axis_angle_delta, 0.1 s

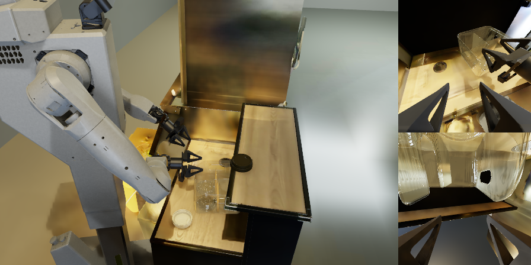R 453 97 169, 99 -9 -6, 9 100 0, 89. L 400 267 184, 69 -52 -51, -60 -80 0, 60. Camera 306 -1034 1135, 10 82 -56, 99 -12 0

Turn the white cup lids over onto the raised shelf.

right rotation: -0.92 0.28 0.26 0.1; gripper: 9.0
left position: 0.0 0.0 0.0; rotation: 0.78 -0.58 0.25 0.1; gripper: 6.0
